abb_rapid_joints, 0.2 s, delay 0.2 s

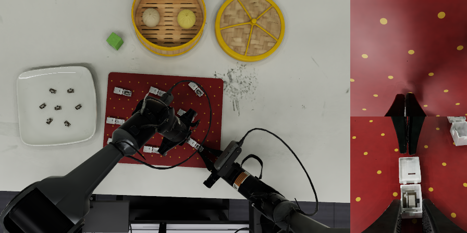R joints 34 101 -6 -18 -55 -1, 199 -87 18, 48 66 -58, 81 -58 1, 15. L joints -42 117 -78 -30 56 -78, 238 -29 30, -26 -35 -90, 81 -58 -1, 0. Camera 267 6 696, 5 0 -100, 3 -100 1
T_ROB_R: MoveAbsJ [34.0,101.3,-6.5,-17.8,-55.0,-1.4], vmax, fine, tool0;
T_ROB_R: g_MoveTo 14.8;
T_ROB_L: MoveAbsJ [-42.5,117.2,-78.2,-30.4,56.4,-77.8], vmax, fine, tool0;
T_ROB_L: g_MoveTo 0.0;

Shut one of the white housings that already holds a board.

T_ROB_R: MoveAbsJ [33.9,97.6,-6.8,-19.1,-51.4,0.9], vmax, fine, tool0;
T_ROB_R: g_MoveTo 6.4;
T_ROB_L: MoveAbsJ [-41.6,117.8,-76.8,-32.3,54.9,-74.8], vmax, fine, tool0;
